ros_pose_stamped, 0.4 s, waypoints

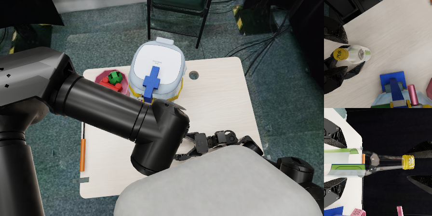R 260 3 72, -1 100 -1, 100 1 0, 60. L 266 10 211, 1 2 -100, 85 -52 0, 47. Camera 153 33 914, 31 -3 -95, -9 -100 0
right_pose: {position: {x: 0.2604, y: 0.0029, z: 0.0724}, orientation: {x: -0.500, y: -0.503, z: -0.497, w: 0.499}}
right_gripper: {position: 0.0600}
left_pose: {position: {x: 0.2657, y: 0.0105, z: 0.2105}, orientation: {x: -0.872, y: -0.490, z: -0.010, w: 0.006}}
left_gripper: {position: 0.0472}

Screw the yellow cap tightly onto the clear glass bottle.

right_pose: {position: {x: 0.2604, y: 0.0029, z: 0.0724}, orientation: {x: -0.500, y: -0.503, z: -0.498, w: 0.499}}
right_gripper: {position: 0.0200}
left_pose: {position: {x: 0.2633, y: 0.0060, z: 0.2113}, orientation: {x: -0.863, y: -0.506, z: -0.004, w: 0.005}}
left_gripper: {position: 0.0475}
